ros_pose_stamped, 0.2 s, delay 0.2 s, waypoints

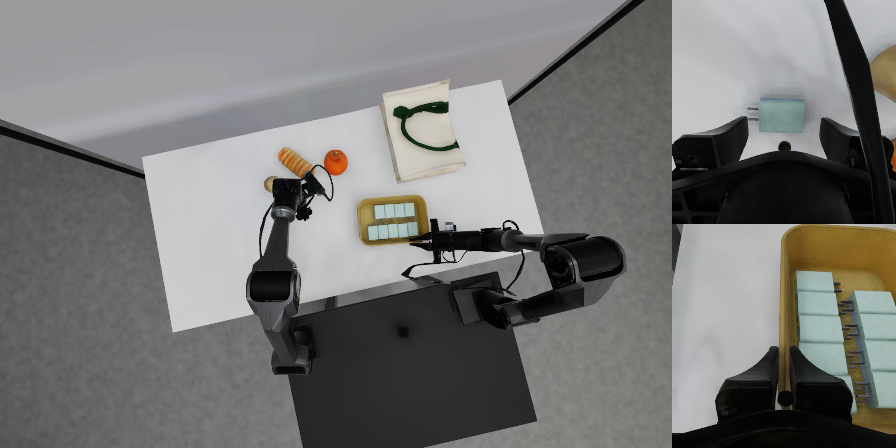R 232 -128 63, 12 78 -61, 99 -12 5, 8. L 440 230 48, -1 5 -100, 95 31 1, 71. Camera 291 124 895, 6 -1 -100, -20 -98 -1
right_pose: {position: {x: 0.2316, y: -0.1275, z: 0.0632}, orientation: {x: -0.663, y: -0.606, z: -0.344, w: 0.274}}
right_gripper: {position: 0.0079}
left_pose: {position: {x: 0.4396, y: 0.2303, z: 0.0480}, orientation: {x: -0.586, y: -0.810, z: -0.017, w: 0.018}}
left_gripper: {position: 0.0706}

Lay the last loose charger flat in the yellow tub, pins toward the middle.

right_pose: {position: {x: 0.2293, y: -0.1275, z: 0.0628}, orientation: {x: -0.666, y: -0.603, z: -0.341, w: 0.276}}
right_gripper: {position: 0.0021}
left_pose: {position: {x: 0.4362, y: 0.2268, z: 0.0289}, orientation: {x: -0.585, y: -0.811, z: -0.012, w: 0.014}}
left_gripper: {position: 0.0717}
